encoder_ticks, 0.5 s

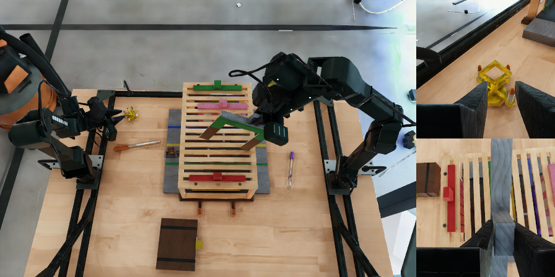R joints -14 95 124 -87 -9 -9, 64 -108 374, -1 56 -83, 100 -5 -4, 14. L joints 104 85 11 22 57 47, 246 368 59, 51 -74 -43, -82 -57 0, 24. Camera -297 12 1047, 41 1 -91, 2 -100 0
1887,3131,3458,1058,1941,1950,14,3237,3015,2168,2298,2696,2586,24

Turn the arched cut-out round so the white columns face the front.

1872,3110,3451,1060,1918,2337,0,3237,3015,2168,2298,2696,2586,24
